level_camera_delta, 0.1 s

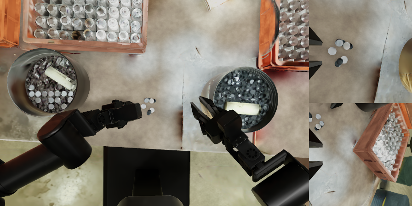R 159 659 -16, -45 64 63, 81 0 58, 23. L -51 802 -41, 51 85 10, 21 -1 -98, 26. Camera 867, 4 100 -2, 100 -4 0

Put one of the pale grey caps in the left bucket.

R500500500500500500499 L529505514501509501499
